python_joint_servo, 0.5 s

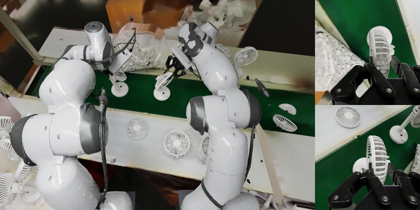R joints 1 40 -5 -77 39 97 31, 672 -80 203, -21 60 -77, 76 60 26, 39. L joints 8 19 -8 -103 3 132 -54, 680 225 239, 16 0 -99, -77 62 -13, 43. Camera 26 -1 1052, 47 -1 -88, -3 -100 0
right.servo_j([0.020, 0.707, -0.079, -1.336, 0.688, 1.700, 0.543])
right.gripper.move(0.039)
left.servo_j([0.140, 0.333, -0.134, -1.806, 0.058, 2.300, -0.935])
left.gripper.move(0.043)

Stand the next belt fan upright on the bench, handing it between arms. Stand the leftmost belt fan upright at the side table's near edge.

right.servo_j([0.016, 0.700, -0.082, -1.293, 0.677, 1.659, 0.577])
right.gripper.move(0.000)
left.servo_j([0.140, 0.347, -0.136, -1.772, 0.046, 2.268, -0.929])
left.gripper.move(0.003)
